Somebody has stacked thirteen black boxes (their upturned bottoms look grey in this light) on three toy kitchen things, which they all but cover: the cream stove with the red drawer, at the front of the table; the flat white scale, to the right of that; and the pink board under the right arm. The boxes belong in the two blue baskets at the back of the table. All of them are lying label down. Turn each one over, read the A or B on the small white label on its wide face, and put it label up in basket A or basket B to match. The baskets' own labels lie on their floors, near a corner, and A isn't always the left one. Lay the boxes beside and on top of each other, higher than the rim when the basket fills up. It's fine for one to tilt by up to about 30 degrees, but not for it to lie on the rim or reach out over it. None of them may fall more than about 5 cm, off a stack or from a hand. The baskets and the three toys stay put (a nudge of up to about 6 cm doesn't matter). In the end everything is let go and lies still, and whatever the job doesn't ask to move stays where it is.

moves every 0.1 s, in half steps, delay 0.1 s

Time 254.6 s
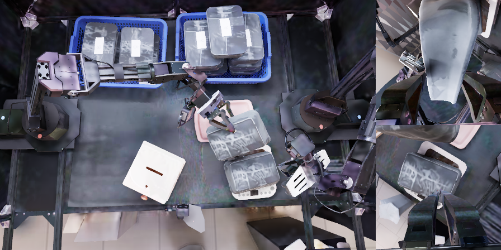C578 R568693264459588522574519564000 L536687291565527429535572560046

R427420557516438549500 L411420574595514444490
R427418557520442551500 L411424572594516446490
R429416555526446553500 L413434570596518452490
R433416555530450555500 L411436568598520454490
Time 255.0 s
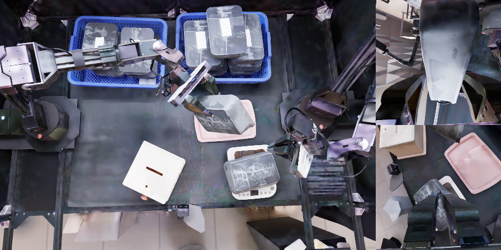C578 R556678275429570508536526589000 L521673302570540441560512579046

R440422551534460554500 L411444568600524458490
R448426544534468550500 L413448570602526461490
R461440532530478541500 L417456570600526466490
R469448525526482535500 L419462568595526472490
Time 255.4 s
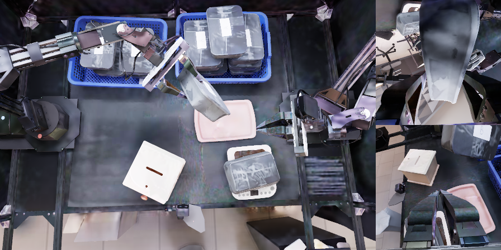C578 R547665286410544501508514599000 L506661312575551458566450556046

R477462515523486525500 L433472561581520482490
R482470509521490521500 L446478554567516487490
R486484499514494511500 L458488546552512492490
R492494492508494504500 L466494539542510494490
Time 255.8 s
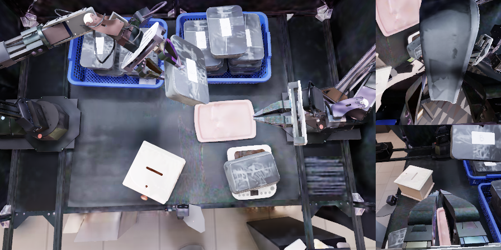C578 R543658291404530500501502600000 L495655320577558473563424516046

R495498488 L481502529526504497490
R495498488 L493504520512500499490
R495500488 L497510516506500500490
R495500488 L499510516
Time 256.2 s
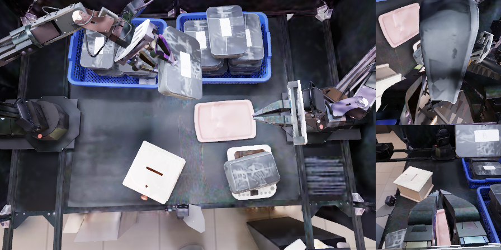C578 R543657291404528499499500600000 L491653322577559477562421504046

R496500492 L499508516
R496498492 L501508516
R498498496 L501510512
R498498496 L502506508
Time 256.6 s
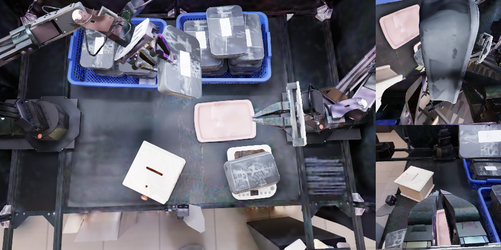C578 R543658290404529499498499600000 L491654323578559478561421503046

R500496500 L502506506
R500496500 L502504502
R500496500
R500496500
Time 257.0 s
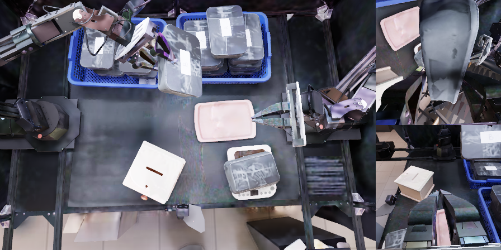C578 R543658289404529499498499600000 L491654324578559479561421503046

R500496500
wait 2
R504506496504498496540 L488508509
R510518492508496492540 L475516523
R519530485517490489540 L452524546496502500490
R523538479521484485523 L433530563
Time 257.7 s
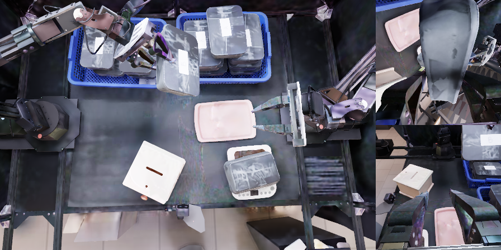C578 R543659289405530499497496600038 L489657327577560478562422502046

R533556475531478477509 L416540580494502496490
R539570472537474474500 L408544584492502492490
R548582466543466470500 L402548586493502488490
R554588466547462468500 L404550586495502486490
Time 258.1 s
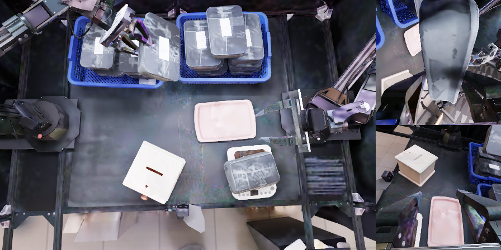C578 R549666285410542493482478596054 L474666342578558476560420501046

R556590466549460468500 L408554584497502484490
R557592469549458470500 L410558580495504482490
R559590469549456472500 L425560569497502482490
R559588471549454472500 L437562559499502482490
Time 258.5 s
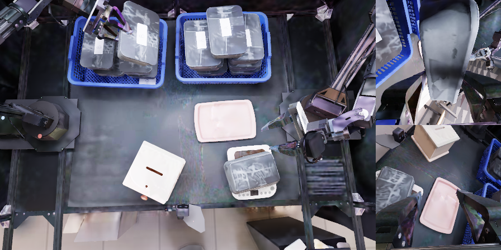C578 R558680278421560487455456578054 L457677358582551474552415499046

R559588471549452474500 L473564531497502488490
R559586473547452474500 L500562510496500494490
R557586473545450476500 L516558497
R555586472543448478500 L520554493
